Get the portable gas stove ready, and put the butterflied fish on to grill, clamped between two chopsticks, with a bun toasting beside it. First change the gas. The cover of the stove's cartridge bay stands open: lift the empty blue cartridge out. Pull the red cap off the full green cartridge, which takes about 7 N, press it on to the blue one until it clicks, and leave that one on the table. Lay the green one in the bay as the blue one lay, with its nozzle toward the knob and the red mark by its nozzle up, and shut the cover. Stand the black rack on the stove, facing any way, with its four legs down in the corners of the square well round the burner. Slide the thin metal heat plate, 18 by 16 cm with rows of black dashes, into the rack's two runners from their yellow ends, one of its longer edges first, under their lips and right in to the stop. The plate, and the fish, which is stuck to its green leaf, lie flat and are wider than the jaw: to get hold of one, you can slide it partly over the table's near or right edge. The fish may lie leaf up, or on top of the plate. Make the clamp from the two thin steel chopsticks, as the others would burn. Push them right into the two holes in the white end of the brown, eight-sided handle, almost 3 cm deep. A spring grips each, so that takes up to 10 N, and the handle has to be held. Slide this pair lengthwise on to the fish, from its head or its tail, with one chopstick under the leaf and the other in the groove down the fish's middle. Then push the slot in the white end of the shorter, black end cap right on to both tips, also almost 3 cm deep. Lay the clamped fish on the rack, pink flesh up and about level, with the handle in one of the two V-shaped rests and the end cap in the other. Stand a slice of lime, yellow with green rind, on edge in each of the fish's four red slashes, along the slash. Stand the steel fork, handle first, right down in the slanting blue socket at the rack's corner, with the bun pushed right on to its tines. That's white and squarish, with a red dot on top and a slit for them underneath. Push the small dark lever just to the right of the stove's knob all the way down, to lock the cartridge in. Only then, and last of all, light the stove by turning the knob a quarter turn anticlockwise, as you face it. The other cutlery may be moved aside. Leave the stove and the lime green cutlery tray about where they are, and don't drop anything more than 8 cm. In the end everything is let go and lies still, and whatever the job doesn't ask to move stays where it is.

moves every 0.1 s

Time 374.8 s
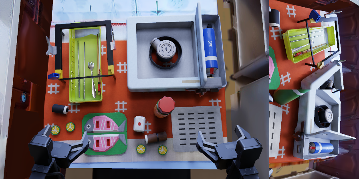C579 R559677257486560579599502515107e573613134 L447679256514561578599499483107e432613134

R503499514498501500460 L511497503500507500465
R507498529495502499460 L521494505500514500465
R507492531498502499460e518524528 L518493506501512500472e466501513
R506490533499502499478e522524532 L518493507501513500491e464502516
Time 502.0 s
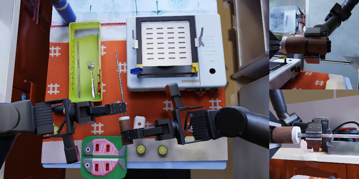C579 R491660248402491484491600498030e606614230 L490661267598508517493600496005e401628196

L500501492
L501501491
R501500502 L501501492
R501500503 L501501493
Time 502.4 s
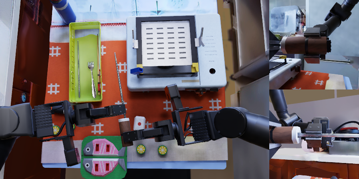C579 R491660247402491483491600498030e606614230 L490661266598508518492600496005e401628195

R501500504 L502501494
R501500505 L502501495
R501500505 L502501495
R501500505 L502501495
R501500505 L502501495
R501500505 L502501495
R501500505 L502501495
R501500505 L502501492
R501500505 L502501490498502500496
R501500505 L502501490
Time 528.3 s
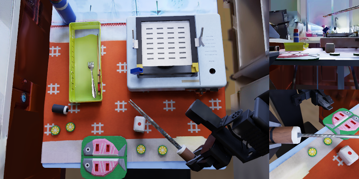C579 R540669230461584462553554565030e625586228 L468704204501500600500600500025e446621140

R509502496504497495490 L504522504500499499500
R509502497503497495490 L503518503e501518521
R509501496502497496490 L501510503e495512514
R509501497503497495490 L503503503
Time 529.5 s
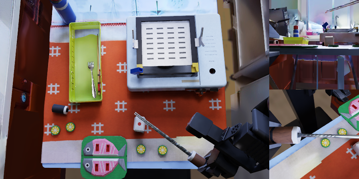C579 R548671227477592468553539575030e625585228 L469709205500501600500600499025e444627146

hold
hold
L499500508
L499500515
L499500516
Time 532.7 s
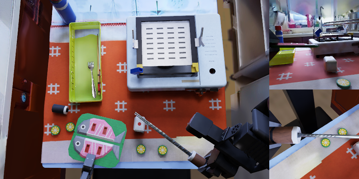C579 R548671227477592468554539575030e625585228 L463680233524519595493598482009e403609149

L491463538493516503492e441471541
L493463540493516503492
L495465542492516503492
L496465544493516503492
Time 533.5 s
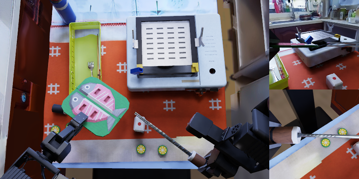C579 R548671227477592468554539575030e625585228 L462660261552540575478592467009e375589182

L507496515
L511503512
L510504513500500500492
L508503511
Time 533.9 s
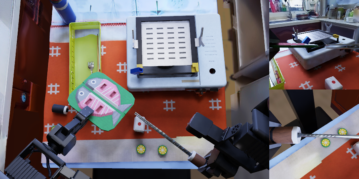C579 R548671227477592468554539575030e625585228 L465662265554541574477591466009e377594181

L506501510
L506501507
L505501506
L504502506
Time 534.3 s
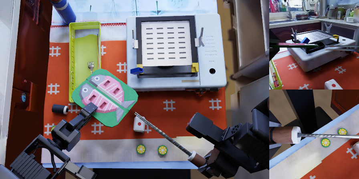C579 R548671227477592468554539575030e625585228 L468662268554541574477591467009e379599180

L504502506
L504502505
L503502504
L501501503
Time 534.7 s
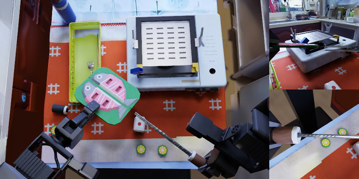C579 R548671227477592468554539575030e625585228 L469663269554540574477591467009e380602179

hold
hold
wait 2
R497498501
R495496502
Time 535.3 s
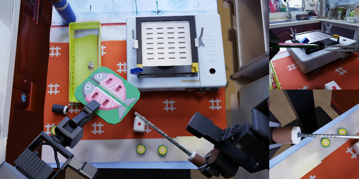C579 R547670227477592468554539575030e625585228 L469663270554540574477591467009e381602179

R493495503
R492495503
R495497502
R497499501
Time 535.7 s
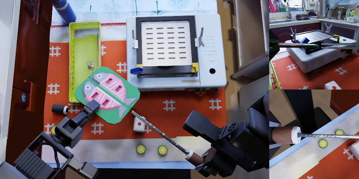C579 R545669228477592468554539575030e624585230 L469663270554540574477591467009e381602179

hold
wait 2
R497499501
R496499502
R495500504
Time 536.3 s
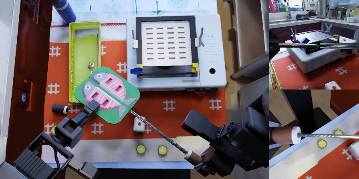C579 R544669228477592468554539575030e623585231 L469663270554540574477591467009e381602179

R494500504
R496500503
R496500503
R495500503
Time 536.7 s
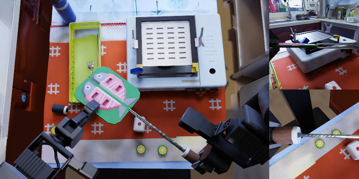C579 R543669230477592468554539575030e622586233 L469663270554540574477591467009e381602179

R496500502
R496500502
R495500503
R496500503
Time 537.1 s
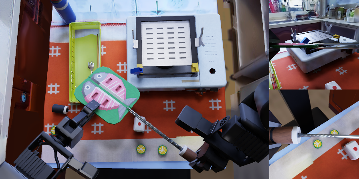C579 R541669231477592468554539575030e620586234 L469663270554540574477591467009e381602179

R498500501
hold
hold
hold
R491500507502500498490 L500501499502501498492
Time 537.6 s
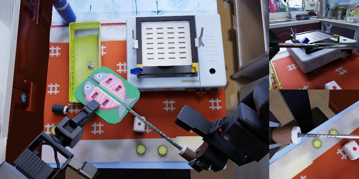C579 R540669231478592469554538575030e619587236 L469663270554539574477592468009e381602179

R482500514504500497490 L499502499505501497492
R477500517506499497490 L498505498505500496492
R477501517506499496490 L499506497505499496492
R477501517506499496490 L499506497505499496492
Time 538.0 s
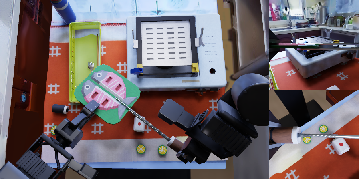C579 R532669238483596476556529578030e611588244 L469663270556530577482595476009e382604178

R478501517506499496490 L500505497505500496492
R478500516505499496490 L499505498505500496492
R478500517505499496490 L499505499505500496492
R478500518506499496490 L499505499505500496492
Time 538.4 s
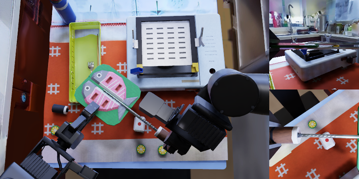C579 R523669245489598484557520580030e601588252 L469665269558521579488598483009e384606176

R477501517506499496490 L500504499505500496492
R477501516506499497490e474504514 L500504499506500496492
R478500517506500497490e474504512 L500504499506500496492
R479500515505500497490 L500505500505500496492
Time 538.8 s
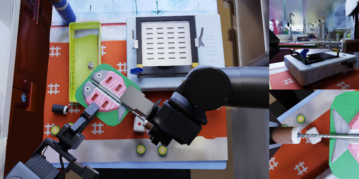C579 R514669252494600492557510582030e591588258 L469666268559510580494599492009e386610175

R482500512504499497490 L500504500504500497492
R485500510503499497490 L499503500503499497492
R491500506
R493500505502500499490 L501501500501500499492
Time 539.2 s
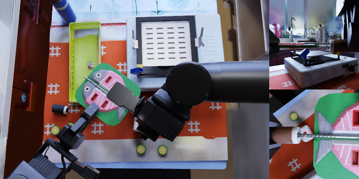C579 R509669256498600496557505582030e584588261 L468667269559506581497600495009e388612174

R494500505 L501501500502500499492
R493500505502500499490
R494500504 L500501499502500499492
R494500504 L500501499
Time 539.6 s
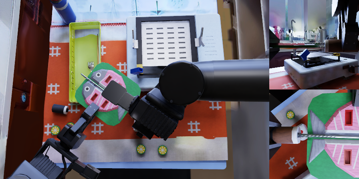C579 R507669257499600498557502582030e581588262 L468667269559503581498600498009e389613174

R495500504501500499490 L501502499501501498492
R495499504
R495500503501500499490 L499501500501500499492
R497500502
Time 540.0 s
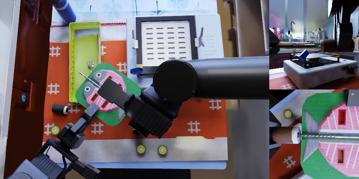C579 R505669259500600499557500582030e579587263 L468668269559500581500600500009e390614175

hold
hold
hold
L501500500500500500520
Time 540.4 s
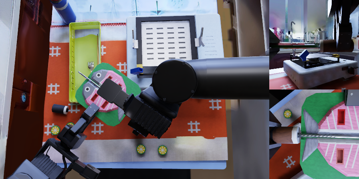C579 R505669259500600500557500582030e578587263 L468668268559500581500600500010e390614175

L500500500500500500520
L500500500500500500516
L500501500500500500505
hold
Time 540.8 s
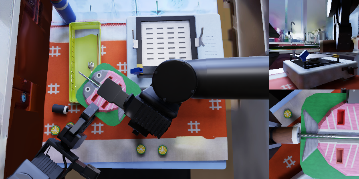C579 R505669259500600500557500582030e578587263 L469668269559500581500600500028e389613174

hold
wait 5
L490501489498499501500
L480502478496499501500
L477504473495500501500
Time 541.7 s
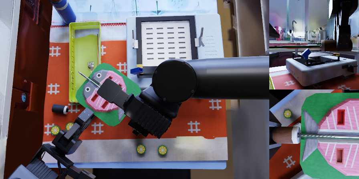C579 R505669259500600500557500582030e578587263 L464668264558503581500600497028e386609174

L479508484489499503518
L481512495483498505518
L483510501482499505513
L485510503482499505500
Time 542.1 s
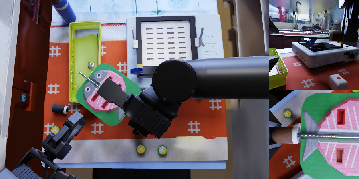C579 R505669259500600500557500582030e578587263 L456673262555525579494596474045e380599176

L486509505483499505500
R500501500 L486509505483499505500
L486510505482499505500
L486509506482499505500
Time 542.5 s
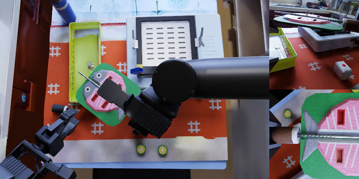C579 R505669259500600500557500582030e578587263 L450679263551549570489585448046e376591183

L486508506483499505500
L486508507484499505500
L486508508483499505500
L486508508483498505500
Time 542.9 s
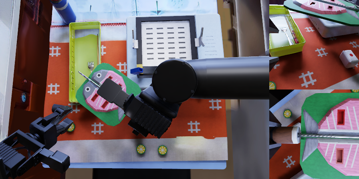C579 R505669259500600500557500582030e578587263 L444684264545570555485567427046e374587188

L485507510484498505500
L484508510483498505500
L485507511484498505500
L486507511484498504500
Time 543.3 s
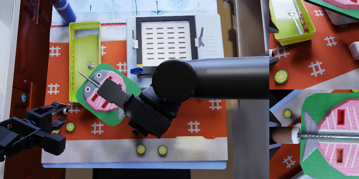C579 R505669259500600500557500582030e578587263 L437689266537587532482541411046e375592191

L486508510483497504500
L485508512484497505500
L488506512486497504500
L490505511488498503500
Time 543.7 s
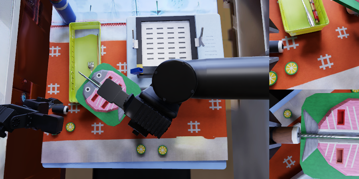C579 R505669259500600500557500582030e578587263 L432693267531594514482520404046e378599193

L492504510490498502500
L496502507495499501500
L497501506496499501500
L496503502495499502500
